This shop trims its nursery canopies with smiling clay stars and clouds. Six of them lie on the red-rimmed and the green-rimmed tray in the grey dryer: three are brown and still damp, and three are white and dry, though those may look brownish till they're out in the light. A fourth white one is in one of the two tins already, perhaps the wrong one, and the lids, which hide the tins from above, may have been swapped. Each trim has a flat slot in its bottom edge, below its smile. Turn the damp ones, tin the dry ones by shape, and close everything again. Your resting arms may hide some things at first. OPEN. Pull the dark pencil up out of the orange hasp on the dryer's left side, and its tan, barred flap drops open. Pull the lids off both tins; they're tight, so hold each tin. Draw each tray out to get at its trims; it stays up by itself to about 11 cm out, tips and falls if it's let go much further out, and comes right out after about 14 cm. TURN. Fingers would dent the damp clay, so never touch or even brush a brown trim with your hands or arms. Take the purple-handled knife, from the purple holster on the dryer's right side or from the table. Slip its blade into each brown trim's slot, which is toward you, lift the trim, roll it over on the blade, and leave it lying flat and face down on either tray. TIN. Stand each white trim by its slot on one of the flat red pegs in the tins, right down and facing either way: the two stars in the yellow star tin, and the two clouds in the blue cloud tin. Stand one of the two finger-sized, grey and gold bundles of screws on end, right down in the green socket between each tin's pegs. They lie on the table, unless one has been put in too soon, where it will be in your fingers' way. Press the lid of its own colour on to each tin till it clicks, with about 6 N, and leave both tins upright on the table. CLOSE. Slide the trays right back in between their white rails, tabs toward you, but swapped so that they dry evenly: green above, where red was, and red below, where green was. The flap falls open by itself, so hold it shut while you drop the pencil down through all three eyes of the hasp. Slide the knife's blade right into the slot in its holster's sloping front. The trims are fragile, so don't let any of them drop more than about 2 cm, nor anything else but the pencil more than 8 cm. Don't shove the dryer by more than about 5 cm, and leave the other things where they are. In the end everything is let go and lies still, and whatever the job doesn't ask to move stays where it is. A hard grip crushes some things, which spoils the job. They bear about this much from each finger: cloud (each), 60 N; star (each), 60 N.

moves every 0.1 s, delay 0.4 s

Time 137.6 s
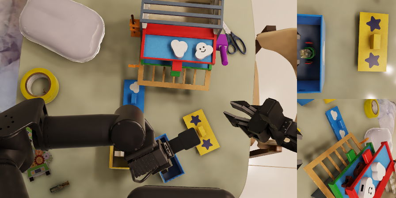C577 R554743297434558548559500581028e635664214 L507764266519598509542500409028e422693267

R504501501
R502501500
R502501500
hold
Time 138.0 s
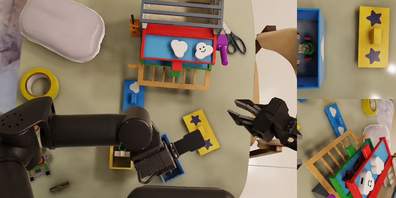C577 R556743298435557550560499580028e635663214 L509765265516598508541500409028e426694268

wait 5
L500510500
L500517500
L499519498
L500511498
L500509498
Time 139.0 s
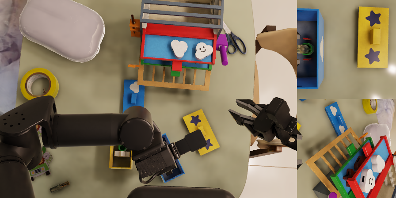C577 R557743299435557550561499579028e635663213 L509766265516598508541501409028e427694268

L500510499
L500511498
L500509498
L501508498
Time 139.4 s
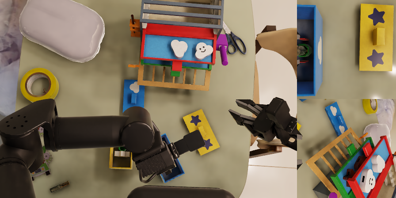C577 R557743298435557550561499579028e635663213 L509771266516598508541501409028e427696267

L501508499
L501508499
L501505499
L501503499499499499472
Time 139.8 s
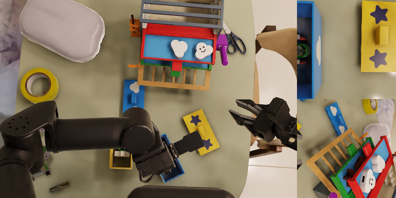C577 R557743298435557550561499579028e635663213 L509775266516598508541501409028e428697266

L501501499499499499472
L500501499500499500483
L499501500500499500485
L500500500500499500485
